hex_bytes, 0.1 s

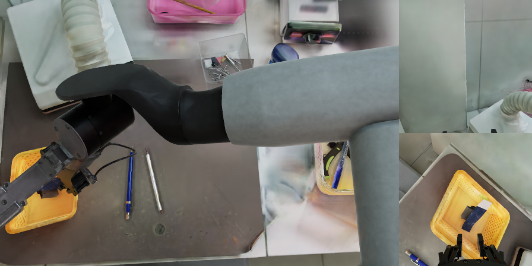R -193 760 128, -39 91 -11, -66 -19 73, 25. L -366 617 291, 19 29 94, 98 0 -20, 71. Camera 856, 6 96 26, 100 -6 0

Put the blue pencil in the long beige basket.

7967A67BF8627A472BA6D800800800800800800000
